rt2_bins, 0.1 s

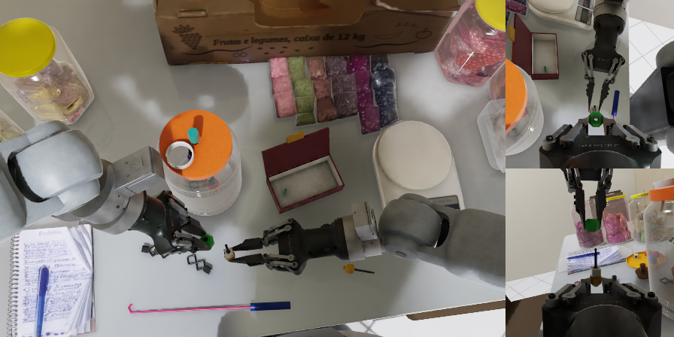R 246 59 113, 7 97 -23, 97 -12 -20, 17. L 262 100 191, -18 -48 -86, -97 -5 23, 22. Camera 100 53 980, 32 -6 -95, -17 -99 0

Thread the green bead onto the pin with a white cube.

0 128 128 128 128 128 128 251 128 127 126 128 128 128 226
